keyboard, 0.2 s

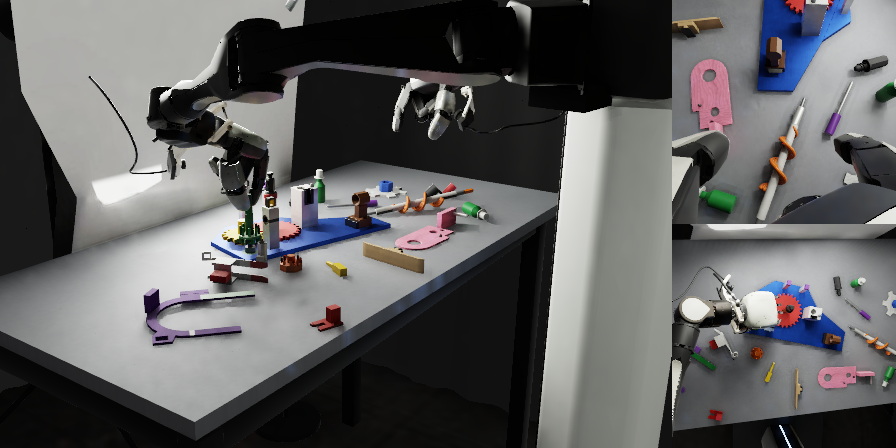R 167 313 1605, -43 82 -37, -65 0 76, 80, tips -8 -124 80, -7 -19 89, -23 -74 14, -41 -74 7, -58 -73 -5. L -153 392 1324, 32 94 -13, 44 -3 90, 11, tips 14 -89 76, 14 -52 75, 18 -72 14, 35 -73 4, 53 -71 -3. Camera 492, 0 31 95, 100 0 0

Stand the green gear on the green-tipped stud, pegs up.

R> z5 L> f4 e1 x11
